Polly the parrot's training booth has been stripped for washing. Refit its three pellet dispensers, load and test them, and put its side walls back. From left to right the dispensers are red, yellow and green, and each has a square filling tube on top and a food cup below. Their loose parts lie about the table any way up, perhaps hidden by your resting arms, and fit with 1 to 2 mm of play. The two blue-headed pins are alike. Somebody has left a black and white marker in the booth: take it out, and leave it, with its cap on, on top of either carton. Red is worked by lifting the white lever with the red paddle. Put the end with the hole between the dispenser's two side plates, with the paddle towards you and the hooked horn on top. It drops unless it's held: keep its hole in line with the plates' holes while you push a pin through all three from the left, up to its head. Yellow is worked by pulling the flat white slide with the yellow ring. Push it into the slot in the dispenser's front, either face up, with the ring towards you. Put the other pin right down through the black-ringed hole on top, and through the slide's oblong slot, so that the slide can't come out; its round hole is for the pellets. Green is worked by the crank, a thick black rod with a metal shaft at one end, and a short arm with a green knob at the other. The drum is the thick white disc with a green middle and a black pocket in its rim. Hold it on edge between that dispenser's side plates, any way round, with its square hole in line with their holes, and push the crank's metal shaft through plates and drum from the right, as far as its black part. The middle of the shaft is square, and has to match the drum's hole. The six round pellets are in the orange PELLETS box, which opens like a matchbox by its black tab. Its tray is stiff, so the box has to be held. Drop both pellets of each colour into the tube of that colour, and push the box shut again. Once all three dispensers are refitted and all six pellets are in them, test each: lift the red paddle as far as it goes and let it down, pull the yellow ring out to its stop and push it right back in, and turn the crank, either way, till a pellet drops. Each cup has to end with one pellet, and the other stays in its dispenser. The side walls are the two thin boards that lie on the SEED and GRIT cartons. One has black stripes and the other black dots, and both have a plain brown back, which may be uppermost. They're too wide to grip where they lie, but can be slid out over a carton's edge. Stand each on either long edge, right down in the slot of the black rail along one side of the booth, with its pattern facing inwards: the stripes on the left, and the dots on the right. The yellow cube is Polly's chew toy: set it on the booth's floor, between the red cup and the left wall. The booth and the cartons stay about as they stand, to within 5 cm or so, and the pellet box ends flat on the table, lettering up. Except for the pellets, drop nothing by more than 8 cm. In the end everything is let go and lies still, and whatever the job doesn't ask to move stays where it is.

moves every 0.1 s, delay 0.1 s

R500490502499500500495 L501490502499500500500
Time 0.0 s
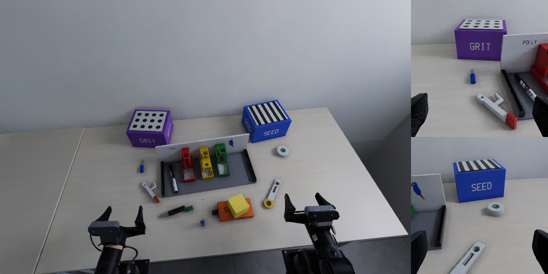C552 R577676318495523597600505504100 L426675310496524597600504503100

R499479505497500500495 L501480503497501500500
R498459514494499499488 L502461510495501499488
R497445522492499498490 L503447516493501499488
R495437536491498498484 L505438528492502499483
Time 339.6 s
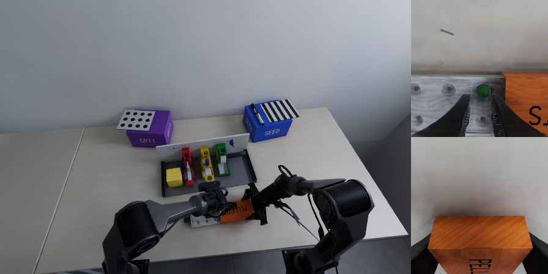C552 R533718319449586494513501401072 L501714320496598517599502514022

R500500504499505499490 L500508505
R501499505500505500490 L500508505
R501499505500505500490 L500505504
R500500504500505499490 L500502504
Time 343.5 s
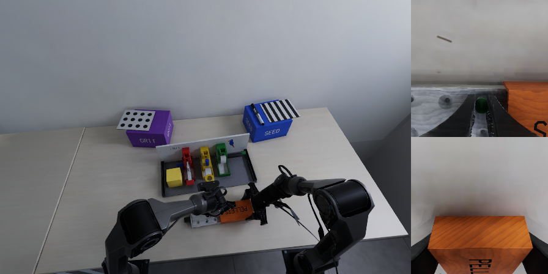C552 R533718319449586494513501401072 L501715321497598518599501515012

R501499505500505500490 L502483500
R501499505500505500490 L502489499
R500499504500505499490 L502493499
R500499504500505499490 L502494499
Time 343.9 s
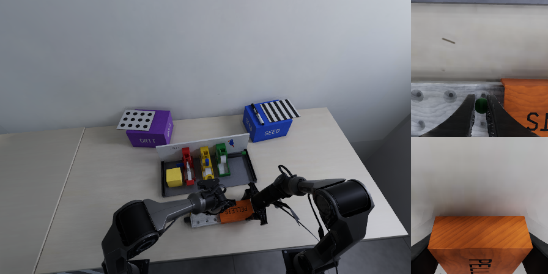C552 R533718319449586494513501401072 L501712322496598518599501515012

R500499504500505500490 L502494499
R501499505500505500490 L502494499
R501500505500505499490 L502494499
R500500504500504499490 L501496500
R500499504500505500490 L501498500
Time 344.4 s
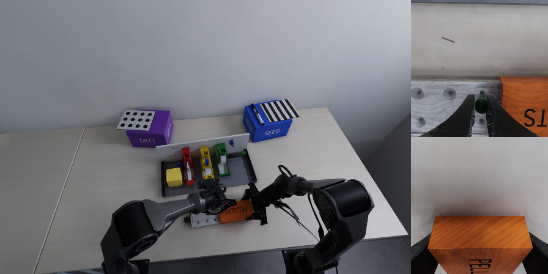C552 R533718319449586494513501401072 L501711321497598517599500514012

R500499505500505500490
R500499504500505500490
R500500504500504499490
R500500504500504499490
R500499504500505499490 L506494508502504498500
R501499505500505500490 L511487515503507496500
R501499505500505500490 L520474530506513492500
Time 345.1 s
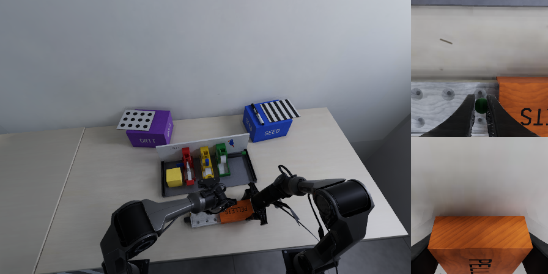C552 R533718319449586494513501401072 L503709323499598519599499511012

R500499504500505500490 L526463541508518489500
R500499504500505499490 L527452551512522488500
R500500504500504499490 L525446556516524488500
R500500504500505499490 L522449563519526491500
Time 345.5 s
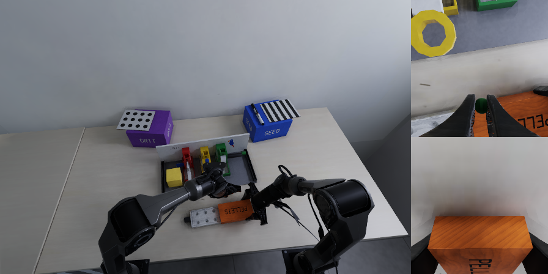C552 R533718319449586494513501401072 L510696339515595527599488489012

R501499505500505500490 L519454569521527493500
R501499505500505500490 L515469574521528498500
R500499504500505500490 L511485576520528502500
R500499504500505499490 L505496567518525504500
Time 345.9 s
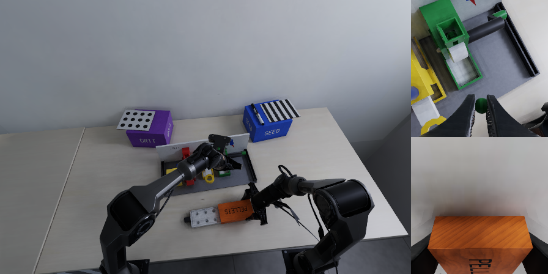C552 R533718319449586494513501401072 L515682362530586541590489458012

R500500504500504499490 L501501557516521505500
R500500504500505500490 L501508538511514503500
R501499505500505500490 L502513523508508501500
R501499505500505499490 L503517512504504500500
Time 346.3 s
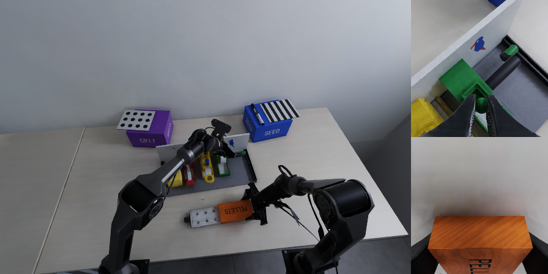C552 R533718319449586494513501401072 L514683377533583546580500441012

R500500504500504499490 L503519506
R500499504500505500490 L503516502
R500499504500505500490 L503512501
R500499504500505499490 L503508501
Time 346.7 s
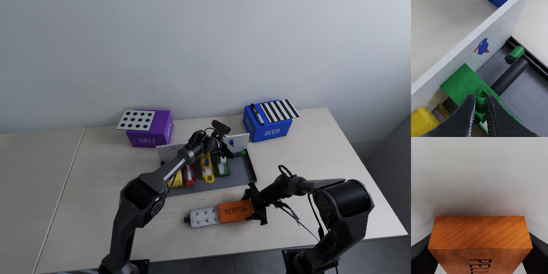C552 R533718319449586494513501401072 L514687378534582546580501439012

R500500504500504499490 L502506501
R501500504500505500490 L502505500
R501499505500505500490 L502505500
R500499504500505499490 L502505500
R500500504500504499490 L503505500
R500500504500505500490 L503505500
R501499505500505500490 L502505500
R501499505500505499490 L502504501
R500500504500504499490 L502505501
R500499504500505500490 L502505501
R500499505500505500490 L503505500
R500499504500505500490 L503504500
R500500504500504499490 L503504501
R500500504500504499490 L502505501
R500499504500505499490 L502505501
R501499505500505500490 L502505501
R501500505499505500490 L503505500
R500499504500505499490 L503505500
R500499504500505500490 L502504500
R500500504500505500490 L502505501
R500499505500505500490 L502505501
R500500504500504499490 L502505500
R500500504500504499490 L503504500
R500499504500505500490 L503505501
R501499505500505500490 L502505501
R501499505500505500490 L502505501
R500500504500504499490 L502504501
R500500504500504499490 L503505500
R500499504500505500490 L504505500
R501499504500505500490 L505506500
R500499504500505500490 L504505501
R500500504500504499490 L504505501
R500500504500504499490 L504504501
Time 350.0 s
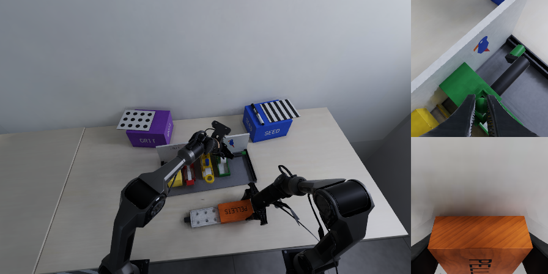C552 R533718319449586494513501401072 L514687378534582546579501439012

R500499504500505499490 L504504501
R501499505500505500490 L504503501
R501499505500505500490 L504503501
R500499504500505499490 L504503501
R500499504500505499490 L504503501
R500499504500505500490 L504503501
R501499505500505500490 L503503501
R501499505500505500490 L503502500
R500500504500504499490
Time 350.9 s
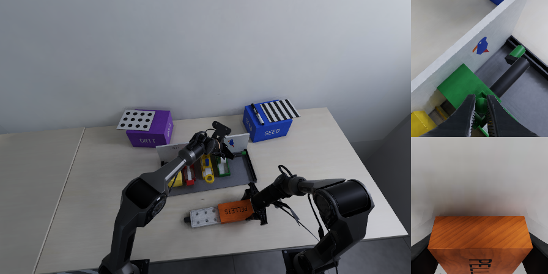C552 R533718319449586494513501401072 L515688378534582546579501439012

R500500504500504499490
R500499504500505500490
R501499505500505500490
R500500504500505499490 L500500500500499500514
R500500504500504499490 L500500500500500500512
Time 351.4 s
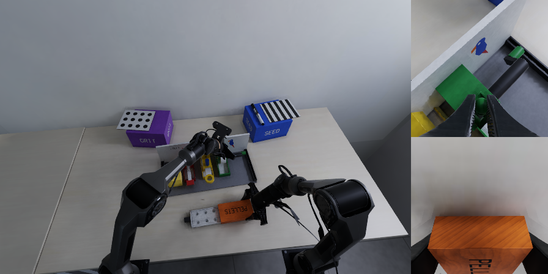C552 R533718319449586494513501401072 L516688378535582546580501440017

R500499504500505500490 L499500500500500500507
R501499505500505500490
R501499505500505500490
R500499504500504499490
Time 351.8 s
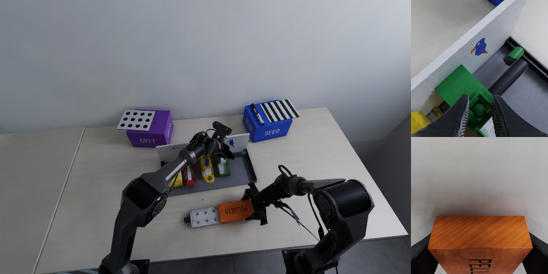C552 R533718319449586494513501401072 L516688378535582546580500440024

R500500504500504499490
R500499504500505500490
R501499505500505500490 L498489500
R500499504500505500490 L498477501
R500500504500504499490 L482473511506497502500
R500500504500504499490 L465474521512495504500
R500499504500505500490 L443478530520494506500
R501499505500505500490 L428483534525494507500
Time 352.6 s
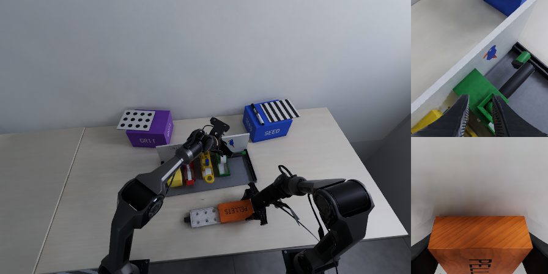C552 R533718319449586494513501401072 L508681382530578555581510442024

R501499505500505499490 L425485524528500507500
R500500504500504499490 L428484513529505507500
R500499504499505500490 L445487497524510505506
R500499504500505500490 L461490486519513503506
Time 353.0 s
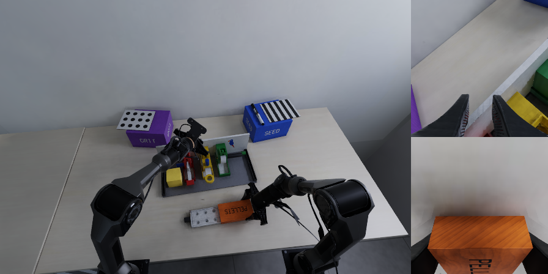C552 R533718319449586494513501401072 L482679386524562575577535446026

R500499504500505500490 L475496472513516501500
R500499504500505499490 L482501463510518500500
R500500504500504499490 L489510450504520498500
R500500504500505500490 L492518441500521497500
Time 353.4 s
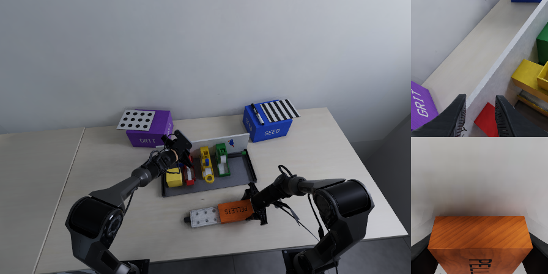C552 R533718319449586494513501401072 L476680373538553575565543437029

R501499505500505500490 L495528434495520497500
R501499505500505499490 L496535431492520497500
R500500504500504499490 L497539431488517497500
R500499504500505500490 L498541431486515496500
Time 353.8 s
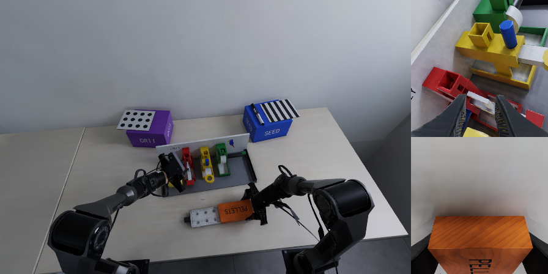C552 R533718319449586494513501401072 L475691350556558560549535420029

R500499505500505500490 L499538429483513495500
R500500504500505499490 L500534426482513495500
R500500504500504499490 L500527428482512494500
R501499504500505500490 L501521432483510494500
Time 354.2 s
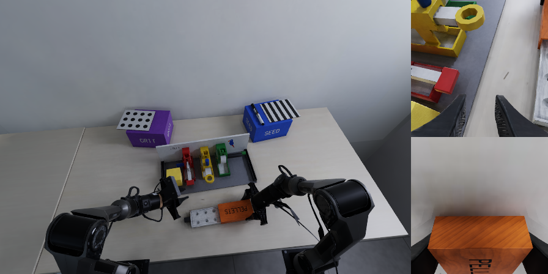C552 R533718319449586494513501401072 L476704326567564538538515409029

R501499505500505500490 L502520448487511495500
R500500504500505499490 L502521462490513496500
R500500504500504499490 L502524479495515498500
R500499504500505500490 L502527489498516499500
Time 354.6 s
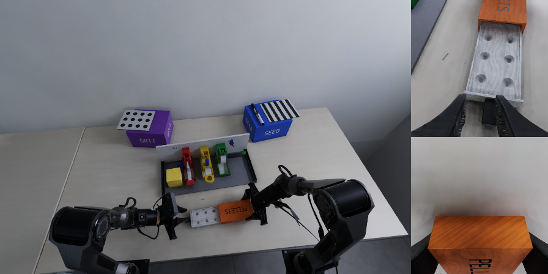C552 R533718319449586494513501401072 L477710311574564520525501403029

R501499505500505500490 L503523496500512500500
R501500504500505499490 L504519502501507500500
R500500504500504499490 L503511502
R500499504500505500490 L502505504
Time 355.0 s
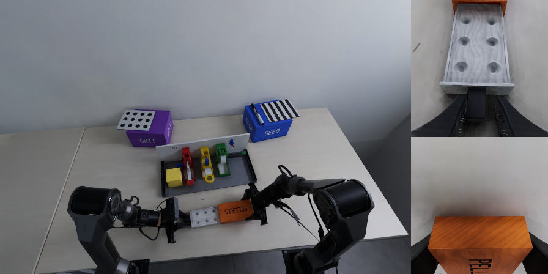C552 R533718319449586494513501401072 L478717310576564512515500401029

R501499505500505500490 L501502503
R500499504500505499490 L501501503
R500500504500504499490 L501501502
R500499504499505500490 L501501502
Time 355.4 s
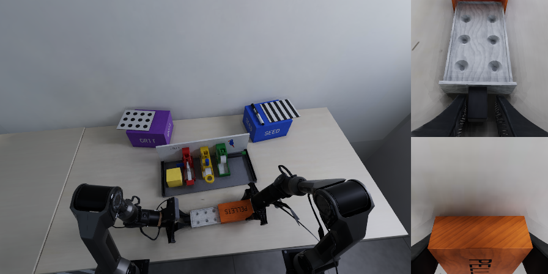C552 R533718319449586494513501401072 L478717310576564512515500401029

R501499505500505500490 L501501502
R500499504500505500490 L501501502
R500499504500505500490 L501501502
R500499504500505499490 L501501502
R500500504500504499490 L501501502
R500500504500505499490
R501499505500505500490
R501499505500505500490
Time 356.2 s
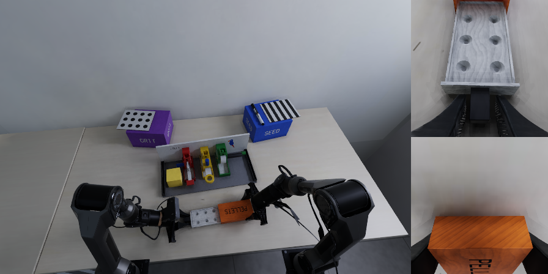C552 R533718319449586494513501401072 L478718310576564512515500401029

R500499504500505500490
R500499504500505499490 L503499501
R500500504500504499490 L507498501
R500500504500505499490 L513498502
R501499505500505500490 L518498503
R501499505500505500490 L522498504
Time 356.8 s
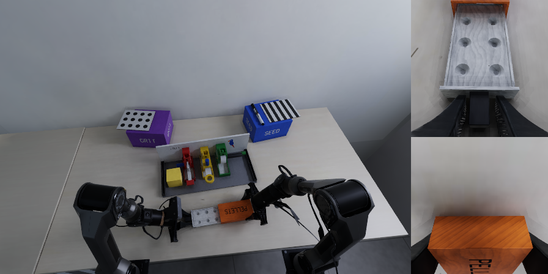C552 R533718319449586494513501401072 L482717311576564511514501401029

R500499504500505500490 L523498504
R500499504500505500490 L523498504
R500500504500504499490 L523498504
R500500504500504499490 L524498504
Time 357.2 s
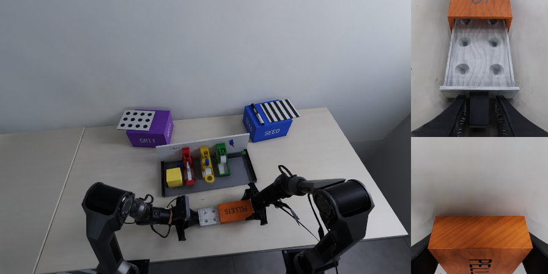C552 R533718319449586494513501401072 L489718312576564512514501401029

R500499504500505499490 L525498504
R501499505500505500490 L525498504
R501499505500505500490 L524498504
R500499504500505500490 L524498504
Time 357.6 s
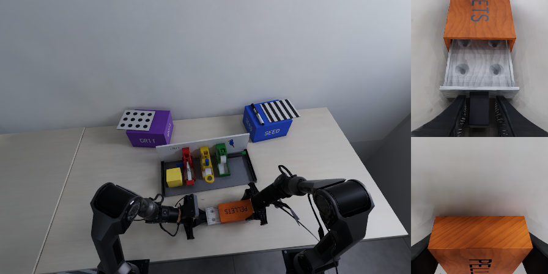C552 R533718319449586494513501401072 L497718313576564512514501401029

R500499504500505499490 L525498505
R500500504500504499490 L525498505
R500500504500505499490 L525498505
R501499505500505500490 L520498504
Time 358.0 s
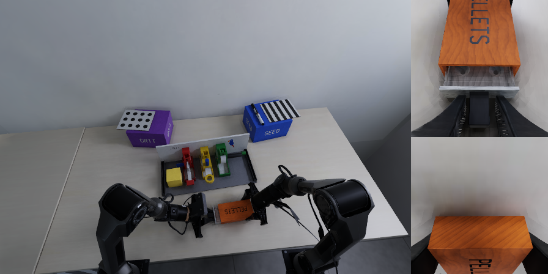C552 R533718319449586494513501401072 L504718314576564511514501401029

R501499505500505500490 L517498504
R500499504500505500490 L514498504
R500499504500505500490 L513498504
R500500504500504499490 L514498503
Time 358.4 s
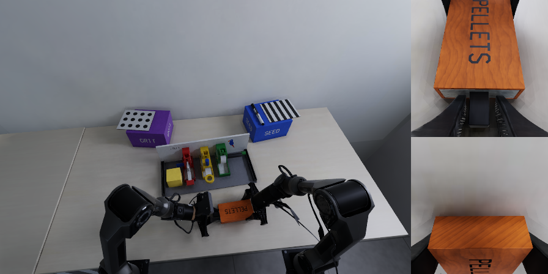C552 R534718319449586495512501401072 L508718315575565512515501401029

R500500504500504499490 L516498503
R499499504500504500490 L515498502
R497500503500504500490 L513498502
R496500503499504500490 L512498502
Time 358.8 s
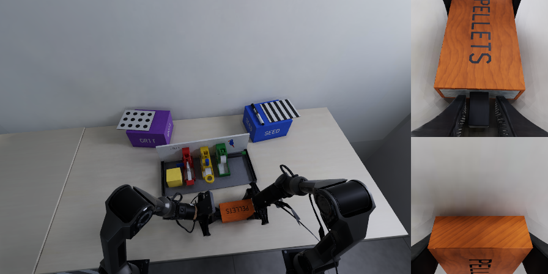C552 R535718320450586495512501401072 L509718315575565512515501401029

R496499503499504500490 L511498501
R496499503499504500490 L506498501
R496500503499504500490 L501498500
R496500503499504500490 L496498500
R496499503499504500490 L492498499
R496499503499504500490 L489488498
R496500503499504500490 L486478497
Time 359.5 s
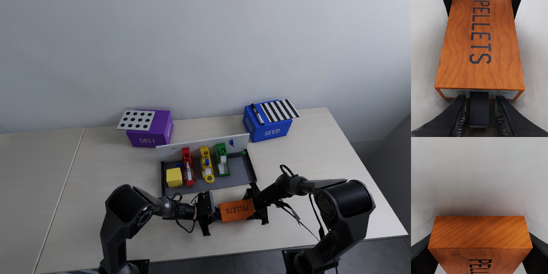C552 R534718320450586495512501401072 L508717315576564512515501401029

R496500503499504500490 L485470497
R496499503499504500490 L484470498
R497499504499504500490 L485478498
R497500504500504500490 L487485498498499502500
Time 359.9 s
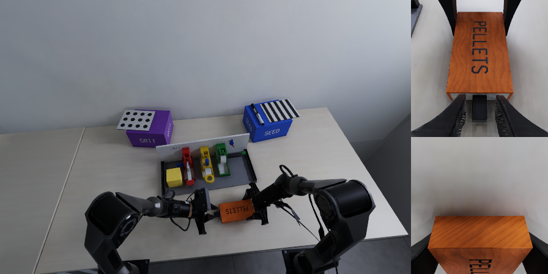C552 R534718319450586495512501401072 L506706315577562511514501401029

R497499504500505500490 L490493499
R497499504500505500490 L493498500
R498499504500504500490 L494500501
R498500504500504500490 L495500501
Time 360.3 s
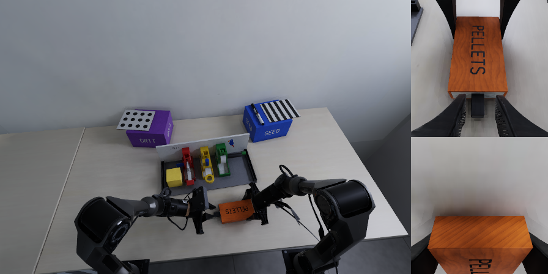C552 R534718319450586495513501401072 L505705314577563510513500401029

R498499504500505500490 L495500502
R498499504500504500490 L495500502
R498500504500504500490 L495500502
R498500504500505500490 L495500502
R498499504500504500490 L495500502
R498499504500504500490 L495500502
R498500504500505500490 L496501501
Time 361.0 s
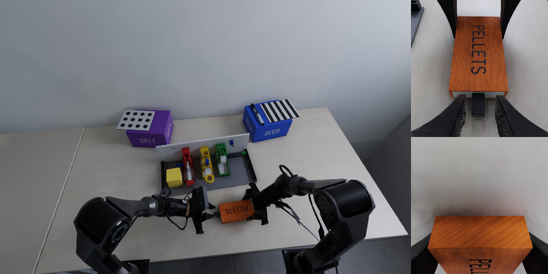C552 R534718319450586495513501401072 L504704314577563511514500401029

R498500504500504500490 L497501500
R498499504500504500490
R498499504500504500490
R498500504500504500490
R498500504499505500525
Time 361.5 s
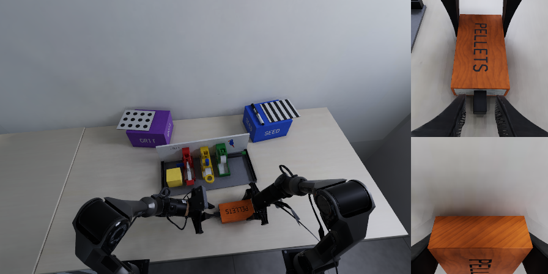C552 R534718319450586495513501401072 L503705314576564511514500401029

R498499504500504500525
R498499504500505500519
R498499505500505500500
R498499505500505500500
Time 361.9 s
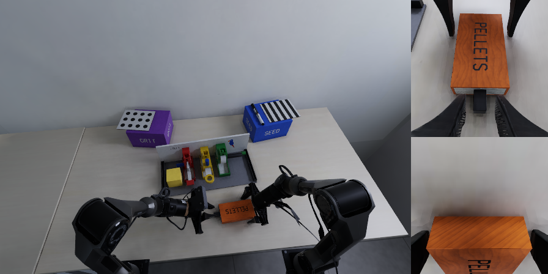C552 R534719319450586494513501401095 L503705314576564511514500401029

R498499505500505500500
R498499505500505500500
R503490506499505500500
R508481506499505500500
R514470506500505500500
R518462507501504501500
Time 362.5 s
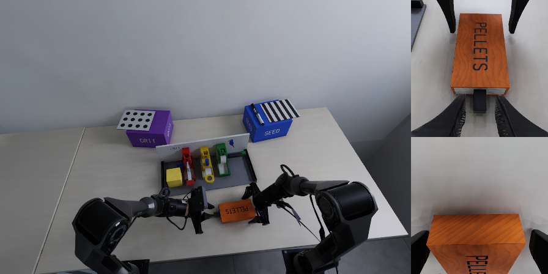C552 R536715319451587494512500401095 L503705314576564511514500401029

R515466507501503501500
R512472506
R506482506500503501500
R503489506500504501500
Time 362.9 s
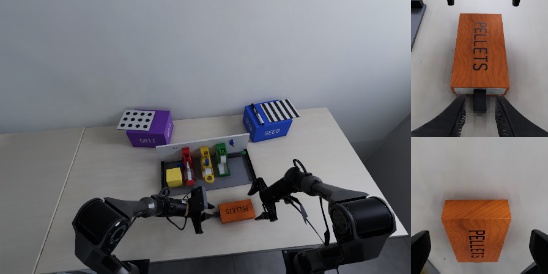C552 R541707319450587494513500401095 L503705314576564511514500401029

R501492506501504501500
R500493507501503500500
R499493507501503500500
R499493507501504501500
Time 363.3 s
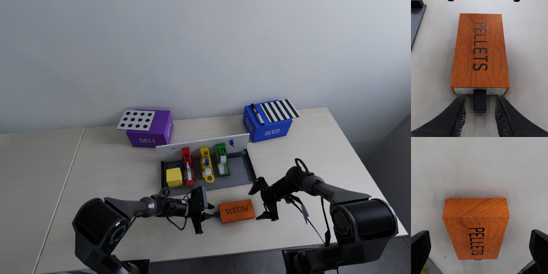C552 R541707319450587494512500401095 L503705314576564511514500401029

R499494506501503501500
R499494506501503501500
R499494506501503501500
R499494506501503501500
R499494506501503501500
R499494506501503501500
R499494506501503501500
R500493516504503501495 L497497508502497500500
R501493525507503501495 L495495516504494500500
R502494542512502502485 L487489531508487501500
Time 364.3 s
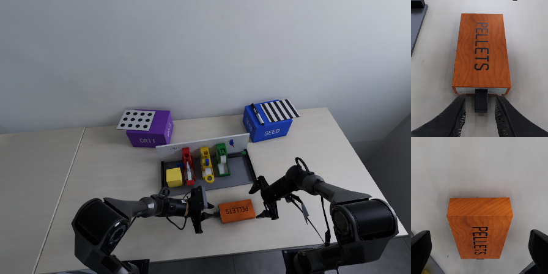C552 R541706322450587497511503401091 L502704316576564514517501401029

R504496555517501503487 L482484544512482501500
R505496569521501503478 L470478555514476503500
R506496577524501503484 L461474561515473504500
R507496581525501503477 L450471559513470505500
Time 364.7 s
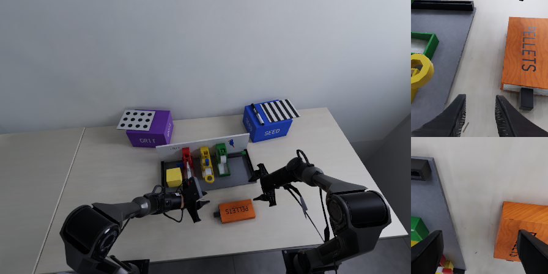C552 R541705341446583513512523403064 L493698331567563540539515409029

R508495582526500503484 L444470556512469505500
R507495576524500503480 L438468549510468505500
R507495571523501503487 L434467543508468505500
R506496559519501502486 L432469531505469504500
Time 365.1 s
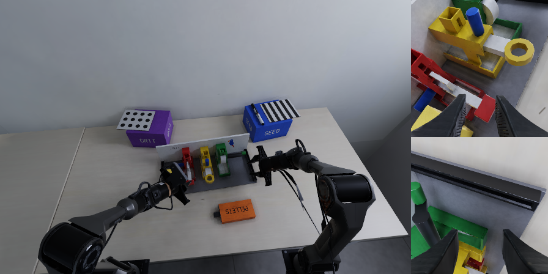C552 R542704365442574533512548413036 L472689347543561567567528431029

R506497549515501502492 L431470522502469503500
R505497535511502501494 L434474510499471501500
R505498525507502501500 L437476501497472499500
R504499515504502500500 L448480494496475497500
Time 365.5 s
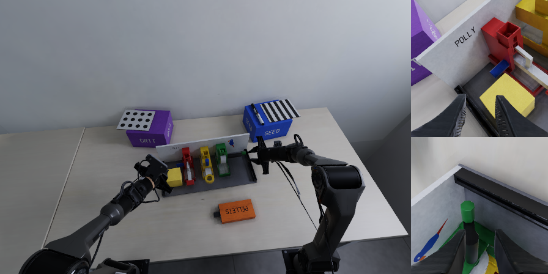C552 R542704377440568542511559420026 L449681351516561578585532458029

R503499510502502500500 L466486493495485496500
R503499506 L470487488494488495500
R502499506 L475485483494489492500
R502499506 L476483477493487489500
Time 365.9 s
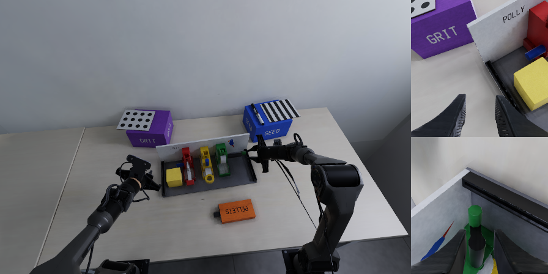C552 R542704378440567543511560421026 L436677346504566575593524474029

R503499506 L485481471493489486500
R502499505 L492479467493491483500
R502499505 L501481474496496485500
R503499505 L506484482498499489500
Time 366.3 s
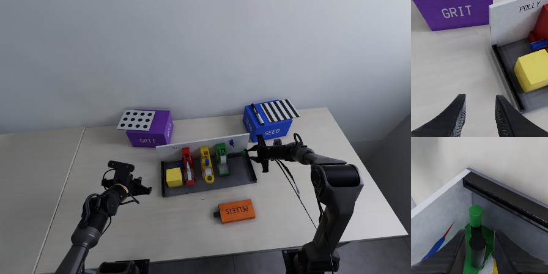C552 R542704379440567543511560421026 L431672335506571570599506485029

R502499505 L506489492500501494500
R502499505 L504491499501501497500
R502499505 L502493502
R502499505 L502493504
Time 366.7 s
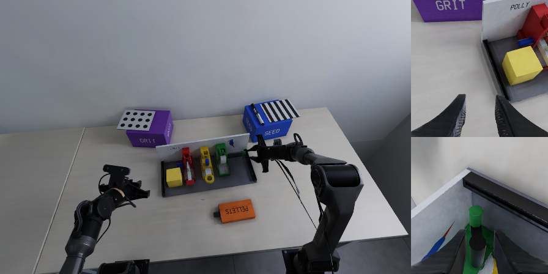C552 R542704379440567543511560421026 L432671332510572569599501484029

R502499505 L502493504
R502500504 L502493504
R502500503 L501493504
L501493504
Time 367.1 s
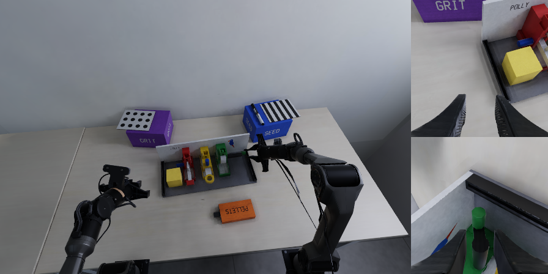C552 R543704379440567544510561421026 L432671333510572569599501484029

L501494504
L501494504
L501494503
L501494503
L501494504
L502494504
L502494503
R495506504 L501494503
R490511507501501500500 L501494504
R489512507 L501494503
R487511506 L501494503
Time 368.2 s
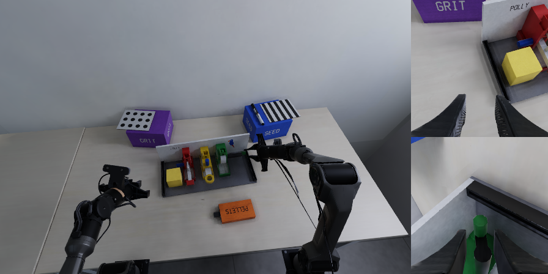C552 R542707382442567546507561421026 L432671333510572569599501484029

R488508505 L501494504
R489507505 L502494503
R490506504 L502494503
R490506503 L501494504
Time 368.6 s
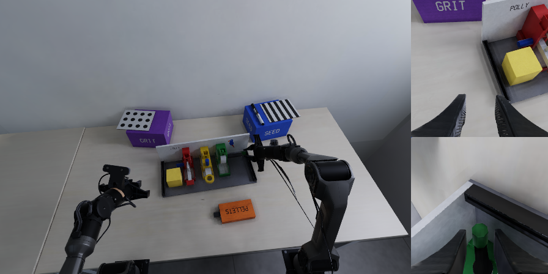C552 R540709384442567546507561421026 L432671333510572569599501484029

R490505503 L501494504
R492504502 L501494504
R492503501 L501494504
R493503501 L501494504
